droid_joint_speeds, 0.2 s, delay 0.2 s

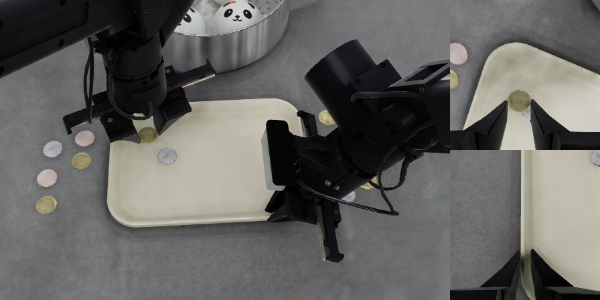R joints 32 102 55 -23 -26 -53, 267 -51 20, 1 52 -85, 100 -3 0, 10. L joints -31 123 98 -59 -4 -51, 375 91 38, 8 1 -100, 35 -94 2, 23. Camera -33 31 620, 54 -4 -84, -8 -100 0

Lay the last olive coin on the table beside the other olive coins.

[0.00, 0.00, 0.00, 0.00, 0.00, 0.00, 0.97, 0.09, -0.24, -0.33, 0.09, 0.01, 0.10, 0.83]
